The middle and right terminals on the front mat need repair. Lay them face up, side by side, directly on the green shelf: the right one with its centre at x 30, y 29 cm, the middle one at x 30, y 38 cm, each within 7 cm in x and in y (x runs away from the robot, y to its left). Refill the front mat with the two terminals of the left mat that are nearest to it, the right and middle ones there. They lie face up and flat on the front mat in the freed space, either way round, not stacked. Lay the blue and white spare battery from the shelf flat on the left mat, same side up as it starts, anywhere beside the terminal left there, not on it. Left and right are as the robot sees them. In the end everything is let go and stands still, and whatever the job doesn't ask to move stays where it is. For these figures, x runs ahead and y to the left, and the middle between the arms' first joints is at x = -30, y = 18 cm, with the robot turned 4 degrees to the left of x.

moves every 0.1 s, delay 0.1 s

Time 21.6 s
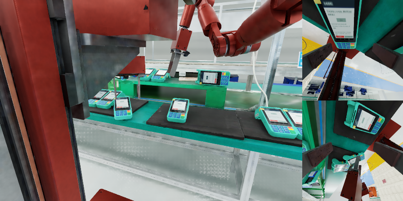C519 R521525429475597499500499400093e558496384 L474549417505598478597500523093e422520425

L487513498516501503500e490504504
L486524501521502504500e487506503
L491527503513501503500
L498527501503500501500
L499523501
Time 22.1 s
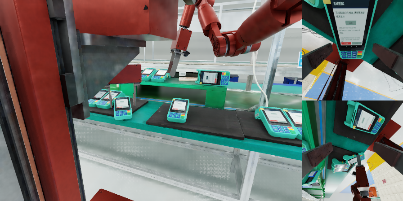C519 R521525429475597499500499400093e558496384 L469559417500600501598499521093e418523424

L500518500
L500509500500500500461e498510485
L499502500500500500461e502508484
L500501499500500500477
L501501499500500500483
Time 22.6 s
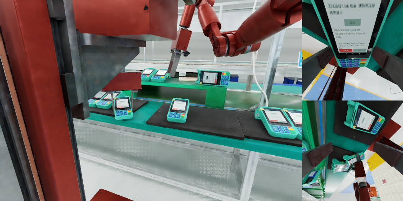C519 R521525429475597499500499400093e558496384 L468565418499600502598500521073e416527419

L501491500500500500483
L500482500500500500483
L502482500500514500490e511494500
L505483502501527500490e510490508
L512485504501532500490
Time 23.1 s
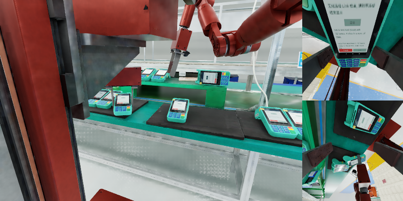C519 R521525429475597499500499400093e558496384 L470558417500600502600500501073e420523421

L518486507501535500490
L526487510502535499490
L533488512502535499490
L538488513501535499490e522473511
L540487515501535499490e524472507
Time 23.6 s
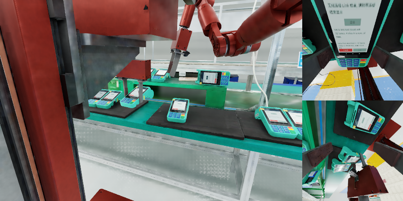C519 R521525429475597499500499400093e558496384 L484552422502600503577500436073e427510431

L538486514501535499490
L535485513501535499490
L529487511501535499490
L525488509501534499490
L516493506501527499490e510488499
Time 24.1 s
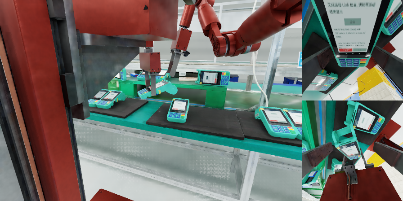C519 R521525429475597499500499400093e558496384 L501546429505600501525500403073e436496436

L508496503500521499490e505497496
L503499501500511500490
hold
hold
hold
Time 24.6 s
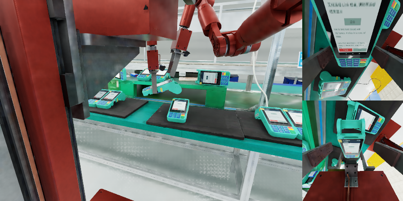C519 R521525429475597499500499400093e558497384 L504544430506600500500500400073e438493436

R501507502
R502514504500500501500
R498523503
R494530501
R494526499
R496519499
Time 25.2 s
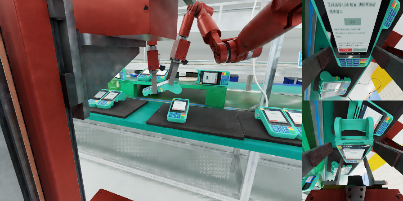C519 R520535430474597500500500400093e558501382 L504544430506600500500500400073e438493436

R498510500499500501461
R499503500499499501461
R500500500500499500478
R500500500500500500483
R500500500500500500483
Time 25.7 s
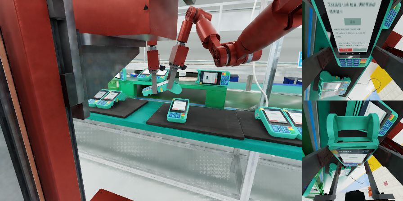C519 R519539430474596498501498400073e557503380 L504544430506600500501500400073e438493436

R500500500500500500483
L500500500500500500522
L500500500500500500522
L499490500500499500512
L498481500
R506499497500492501490 L488472502500493502500
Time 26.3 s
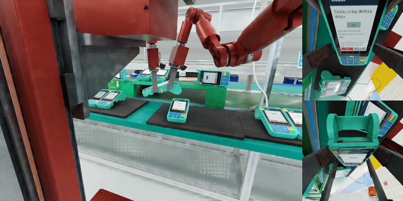C519 R519540430474597498501498400073e558503380 L504541430507600500501500400094e438492436

R513498495500483502490 L478466504499485504500
R532499488499474504490 L459484508498475507500
R548499481498466506490 L443503510498467510500
R557496478498464505490 L440520511495467512500
R560493477498464504490 L443530511493469512500e466527510
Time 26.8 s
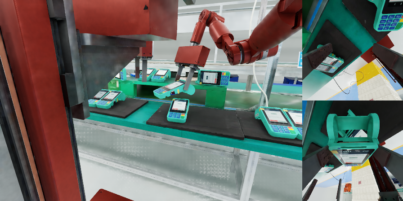C519 R535539423471594484547499412073e570501381 L485533434495600498542500409094e434493439

R547498481499464502490 L449532511492470512500e463523511
R534504486501464499490 L454532511491471511500
R520528492501468499490 L467523508493478507500
R510550496500473499490 L479513505495486504500
R504547497499484499490 L490505502498494502500e487500507
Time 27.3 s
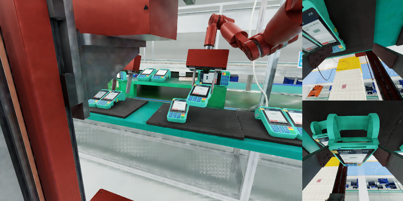C519 R554545416486594469591501460073e581498381 L461547438483596478580500440094e418505443

R501538499499493500490 L497502500e492495508
R500524500e491512495
R500514499e491510496
R500506499500501500514
R500502499500500500513 L500500500500499500500
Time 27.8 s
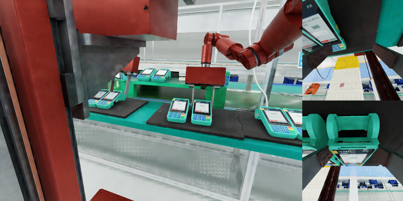C519 R555560415490594467595500470079e578504378 L460548438483596476582500443094e415505444

R500501500500500500505
hold
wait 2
R500491500 L492502492499498500500
R500482500 L483505484499496500500
R499475500500505500500 L469517472498492501500
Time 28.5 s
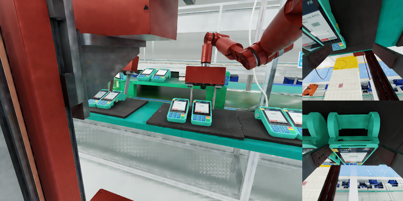C519 R555557415490594467595500470085e578503378 L457549436485596476584500446094e411508443

R498470501500510500500 L460526461497488502500
R489470506500521500508 L470534478498487501500
R481471511500530500508 L483539499499488500500e464519489
R468474517500533500500 L499522510499493500500e486504499
R458477522500533500500e470494508 L512505516
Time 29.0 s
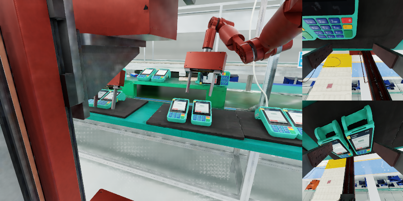C519 R546542419477594474573499431093e574499381 L444565428488594469593500464094e398520436

R456476524501533501500e468493508 L522500513
R457473524501533501500 L527500508
R466476519500532500500 L526499506
R474480515500532500500 L524499506
R485488509501526500500 L520500506
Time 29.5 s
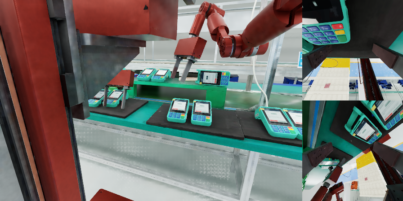C519 R527529431466594494516499401093e562497384 L457565433488594468594500465094e406516438

R493495504501519500500 L516499504
R497499501500510500500 L506491497501500500500
L498484490502500499500
Re506499501 L490481502514495495500
Re507499501 L484479515525490492500
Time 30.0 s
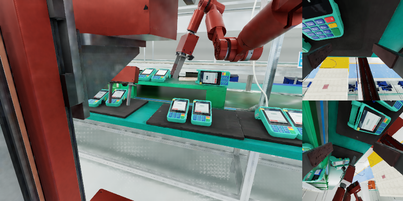C519 R524527432466594500500500400093e559499383 L460559433492596475594500467094e409514439

L489479540526490492500
L496480562525491494500e489495509
L498484551518493496500e496497504
L498490531510496498500
L499495515505498499500
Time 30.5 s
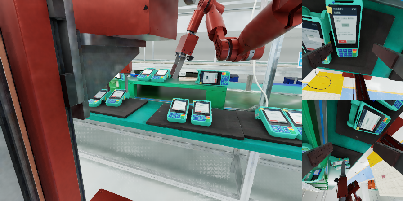C519 R524528432465594500500500400093e560499383 L456550454503599514598500481094e402515441

L500498504
hold
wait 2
L498508500500501500500
L496517500
L496521501500501501500
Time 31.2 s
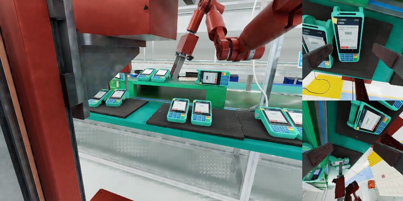C519 R524528432465594500500500400093e560499383 L456551457504598518598499482094e400515441

L498521502e495514486
L500519501e498516484
L500519500
L500514501
L500510501
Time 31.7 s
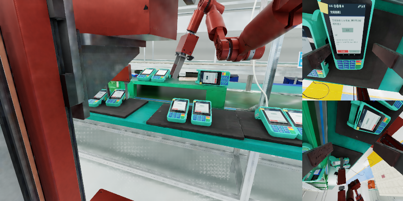C519 R524528432465594500500500400093e560499383 L455562458503598518598500481094e397521436

L500505501500501500461e503508489
L500501500500500500461e506508488
L500501499500499499477
L500500500500501500483
L500491500500501500483
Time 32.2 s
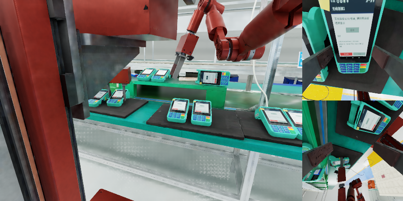C519 R524528432465594500500500400093e560499383 L454563458503598518598501481073e398523433

L500482500500500500483e512498498
L512477495500510500490e520494501
L524473490500521500490
L539476483500529499490
L551481477501534499490
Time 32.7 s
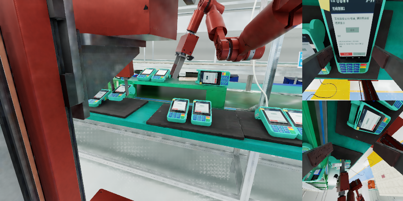C519 R524528432465594500500500400093e560499383 L464553453507599515589501454073e408518435

L557485475501535500490e537481501
L558488475500534500490e539480498
L558490475499534500490
L557491475500535500490
L551491478500534499490
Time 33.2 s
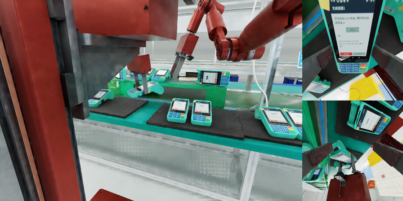C519 R524528432465594500500500400093e560499383 L495547439515599507540500408073e426506436

L545493480500533500490
L531494487500525500490
L517495493500517500490
L508498497500508500490
L502499499
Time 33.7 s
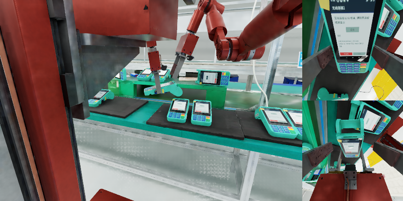C519 R524528432465594500500500400093e560499383 L509545433516599500501500400073e436496436

hold
hold
R499508502498499500500
R496516504
R492525502498499500500
R490531500
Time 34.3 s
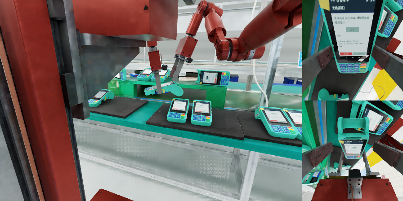C519 R523534433465594498500498400093e559500382 L510544433516599499500499400073e436496436

R491526499
R493519499
R496510499499500500462
R499503500499500500462
R500500500500499500478e506500501
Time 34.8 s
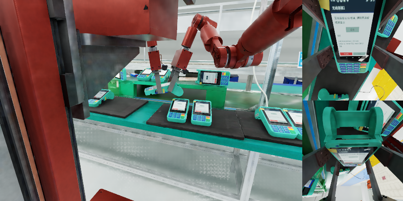C519 R520543433465594496501496400073e558504379 L509544433516599499500499400073e436496436

R500500500501500500482e506500501
R501500500500500500482
R500500500500499500482
hold
hold
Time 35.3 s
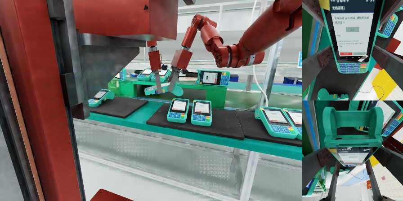C519 R520543433465594496501496400073e559504380 L510544433516599499501499400073e436496436

L500500500500500500522
L500500500500500500522
L493492500500500500512
L487484501
R510499497500496500490 L476472511500492498500
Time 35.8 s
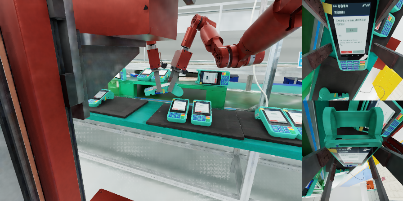C519 R520543433466594496502496400073e561504380 L507540433517598499499500400094e434496438

R519497494500492500490 L467463522500484496500
R539494490500484499490 L469469540501480495500
R555492486501477499490 L474477554502477495500
R563491484501474499490 L476485562502476495500
R566491483501471499490 L478491565502476495500
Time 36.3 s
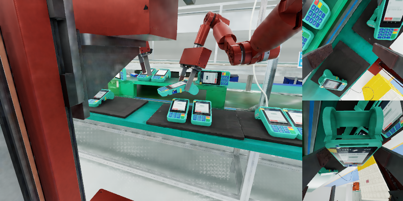C519 R539540428469594487532498405073e571502380 L493526452524597508533500405094e424495445

R564490477500470500490 L479495565503477495500e472493518
R561490471500469500490 L479499564503478496500e473493516
R553503466500467500490 L478501565503479496500
R546516463500465501490 L477501565503480497500
R529534473499470501490 L476500564503481497500
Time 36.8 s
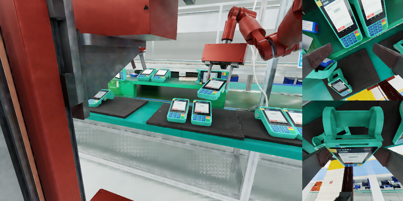C519 R570538413481595473582500442073e591498377 L482525487525594524568500427094e412492453

R515550483499475500490 L476499563503482497500
R506545492499485500490 L477498560503483498500
R502536497499495500490 L479496557503485498500
R501523500 L484495542502489499500
R500514499 L488496528502493499500
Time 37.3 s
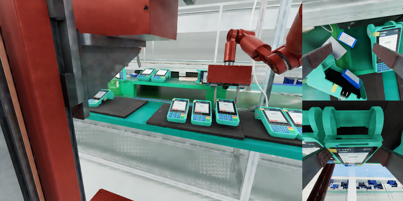C519 R576560406490594467596500470073e594507369 L469524522519591537589500454094e407486457

R500506499500500500514e493506498 L494498514501496499500e505499499
R500501499500500500512e493505499 L499499503e507502497
R500500500500500500505
hold
hold
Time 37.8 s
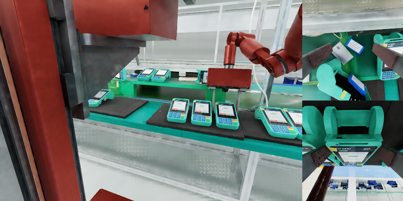C519 R577561406490594468596500471085e593508369 L468522526519590539590500456094e408484458

hold
R501491500 L501505500499507501500
R500482500 L503509500498513502500
R500467500500500500509 L505515501497523502500
R500456500500500500509 L506520502496531503500
R500464501 L505520502496529503500
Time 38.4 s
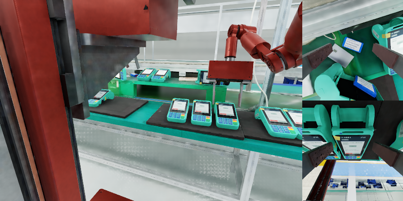C519 R577551406490594467596500471092e594506371 L469529525525593528574501432094e407482458

R500475501 L505517502497526503500
R500487500 L505516502498514501500
R500497500 L505515502
L503514501e506508496
L502512500e506508496
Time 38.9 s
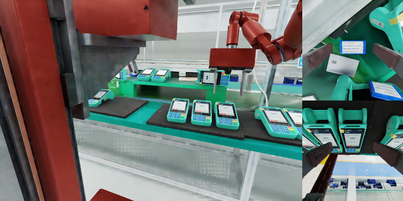C519 R577541406490594468596500471093e594501374 L471537527529594518551500414094e410474459

L502507500500500500460
L500502500500499500460
L500500500500500500472
L500499500500501500485
Re495503501 L500490500500500500485
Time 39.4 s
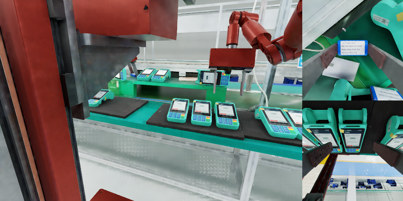C519 R577541406490594468596500471093e594501374 L472540527529594517551500414066e412476458

Re495503501 L500481500500500500485
L505471490501499500490
L509462479
L513471461500499500490
L520477447
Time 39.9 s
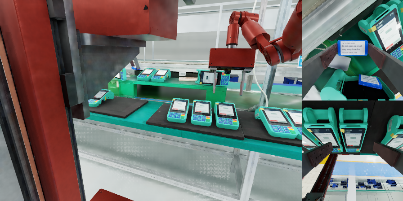C519 R577541406490594468596500471093e593501374 L476523518530593519553501415066e412479457

L519488440501500499490
L516497437e512537481
L511508436e511539478
L506516436500499499490
L493528443
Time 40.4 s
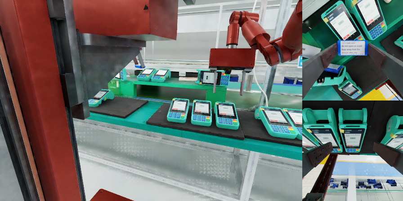C519 R577541406490594468596500471093e593501374 L483523487531593520554501416066e414495450

L484538448499500501490
L477547458
L472551467499500501490
L472554476499499502490
L475556483498498502490
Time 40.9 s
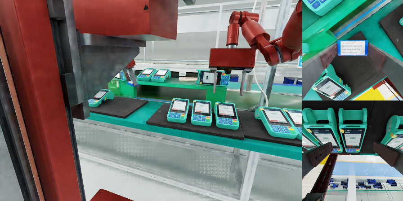C519 R577541406490594468596500471093e593501374 L472548463529594520555501416066e403519436

L485544492
L495534497
L499522500
L499513499
L500506500500500500521
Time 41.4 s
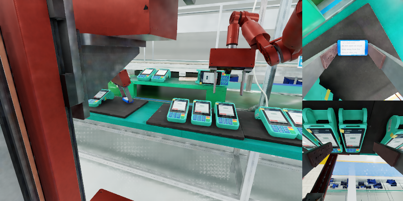C519 R577541406490594468596500471093e593501374 L468565461528594519556500417066e393527428

L500501500500499500521
L500500500501500500510
hold
hold
hold
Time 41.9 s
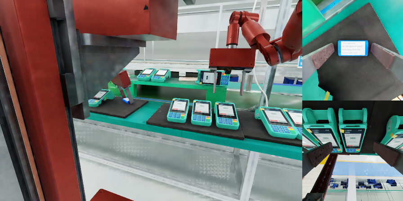C519 R577541406490594468596500471093e593501374 L468565461528594520556501417086e394527429

hold
L500493500
L500486500
L499476499497500503508
L499466500496500506508
L501472501497500504500
L501482500498500503500
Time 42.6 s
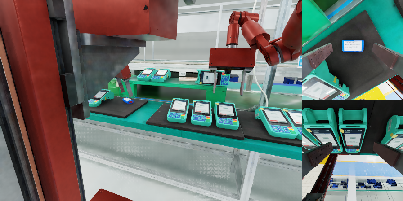C519 R577541406490594468596500471093e593501374 L468552461523596516556501417093e400523433

L501491500
L501497500
hold
hold
hold
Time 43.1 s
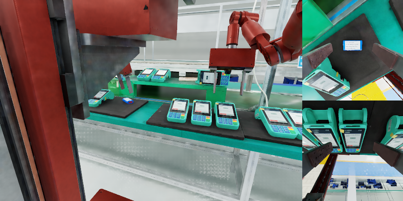C519 R577541406490594468596500471093e593501374 L467551460520597514556500417093e403520435

hold
hold
hold
hold
hold
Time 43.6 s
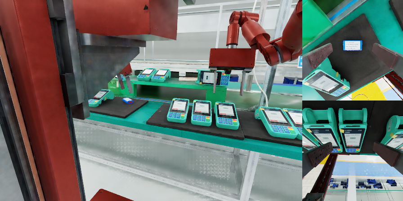C519 R577541406490594468596500471093e593501374 L467551460520597514556500417093e403520435

hold
hold
hold
hold
hold
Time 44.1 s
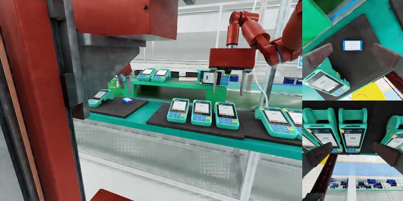C519 R577541406490594468596500471093e593501374 L467551460520597514556500417093e403520435

done
